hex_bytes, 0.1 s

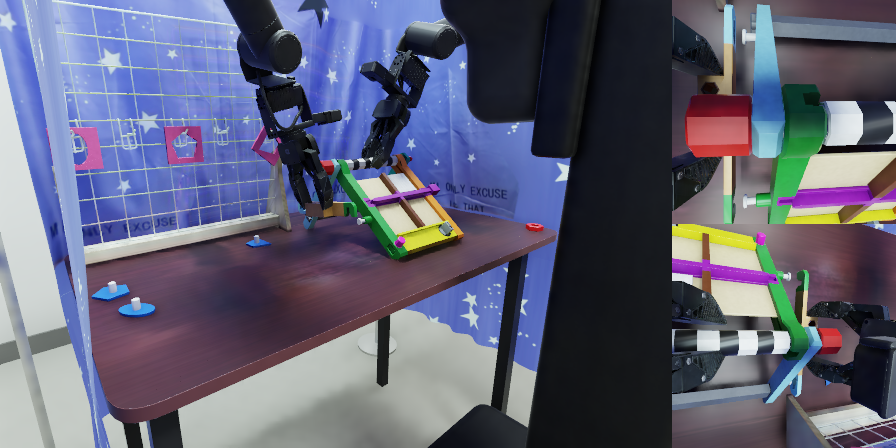R 82 108 935, -39 87 -32, -61 2 79, 26. L -43 194 829, 29 96 3, 60 -16 -78, 72. Camera 281, 0 27 96, 100 1 0

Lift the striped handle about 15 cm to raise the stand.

800800800800800800FFF82780580B800800800B89
